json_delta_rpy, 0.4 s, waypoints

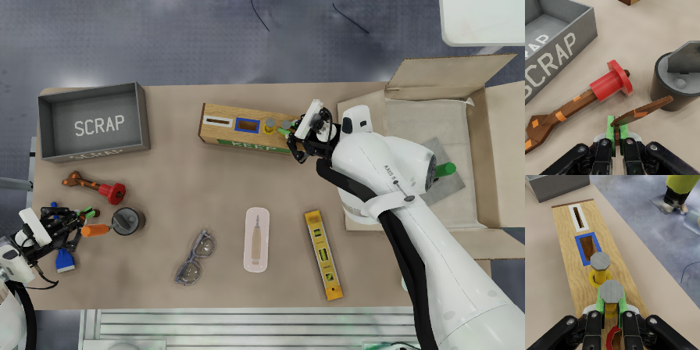R 650 -46 105, 39 73 -57, 88 -47 0, 16. L 443 452 41, 54 -60 -59, -74 -67 0, 8. Camera 445 -2 904, 11 1 -99, 1 -100 -1

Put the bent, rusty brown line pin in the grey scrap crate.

{"right": {"position": {"x": -0.1, "y": 1.2, "z": 0.1}, "rotation": {"roll": 0.6, "pitch": -0.6, "yaw": 0.0}, "grip": 0.32}, "left": {"position": {"x": 6.7, "y": 1.4, "z": 27.9}, "rotation": {"roll": 3.9, "pitch": 1.5, "yaw": -0.9}, "grip": 0.00}}
